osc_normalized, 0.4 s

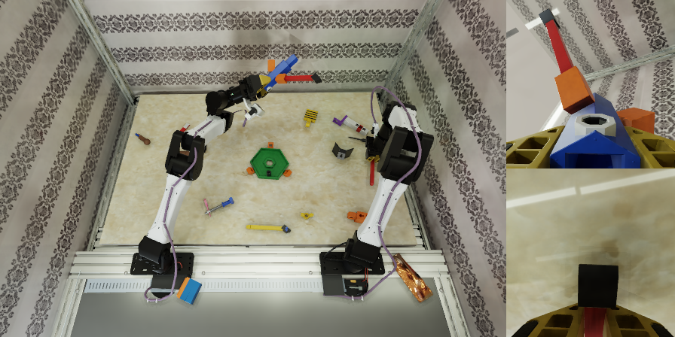R 384 -454 30, -13 2 -99, -21 -98 0, 12. L 527 -44 302, 9 -90 42, 51 -32 -80, 38. Camera -173 -11 966, 49 2 -87, 0 -100 -2

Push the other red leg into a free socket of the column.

[0.002, -0.001, -0.004, 0.001, 0.003, 0.000, 1.00, 0.000, 0.000, 0.000, 0.000, 0.000, 0.000, 1.00]
